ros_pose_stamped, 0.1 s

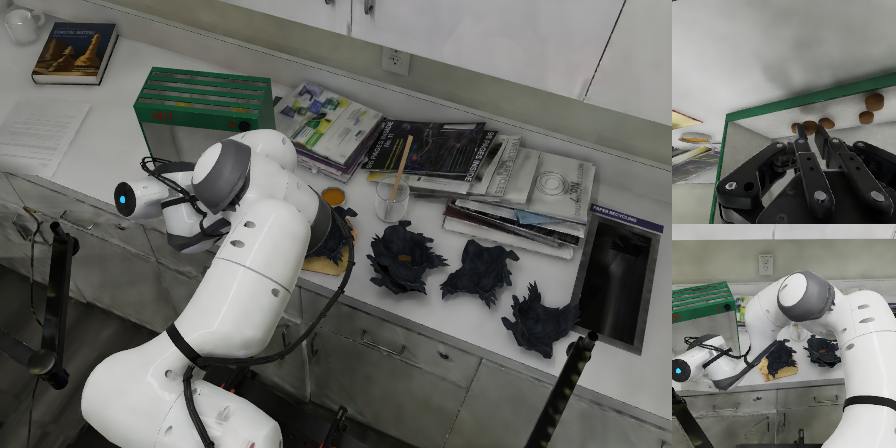R 589 422 51, 73 -6 -68, 10 100 2, 17. Camera -135 -285 1227, 52 28 -80, 47 -88 0
pose: {position: {x: 0.5889, y: 0.4219, z: 0.0507}, orientation: {x: 0.047, y: 0.915, z: -0.012, w: 0.400}}
gripper: {position: 0.0165}

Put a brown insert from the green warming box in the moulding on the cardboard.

pose: {position: {x: 0.5482, y: 0.4082, z: 0.0891}, orientation: {x: 0.053, y: 0.912, z: -0.025, w: 0.405}}
gripper: {position: 0.0000}
